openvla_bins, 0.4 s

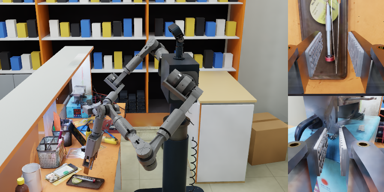R -418 56 2247, -51 -20 84, 86 -16 48, 13. L -268 350 1548, -25 88 40, 26 -34 90, 32. Base. Camera 929, 0 -94 -34

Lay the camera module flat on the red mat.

126 125 131 127 128 129 43 128 128 128 128 128 128 107 128 128 128
